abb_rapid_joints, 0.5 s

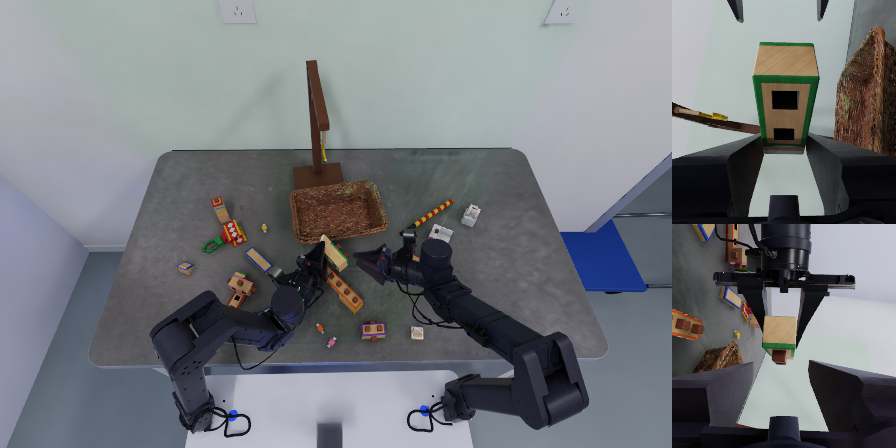R joints 16 78 35 23 -47 66, 307 -79 201, 39 91 -17, -3 20 98, 46. L joints -50 103 34 77 -26 -94, 350 9 183, 92 -39 9, 3 -16 -99, 31. Camera -92 -8 955, 56 -2 -83, -3 -100 1
T_ROB_R: MoveAbsJ [16.3,78.2,35.1,23.2,-47.4,66.3], vmax, fine, tool0;
T_ROB_R: g_MoveTo 45.7;
T_ROB_L: MoveAbsJ [-50.4,102.7,33.7,77.4,-26.3,-93.6], vmax, fine, tool0;
T_ROB_L: g_MoveTo 30.8;

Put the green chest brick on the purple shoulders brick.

T_ROB_R: g_MoveTo 45.9;
T_ROB_L: MoveAbsJ [-50.0,104.8,34.9,79.4,-26.7,-95.2], vmax, fine, tool0;
T_ROB_L: g_MoveTo 0.0;
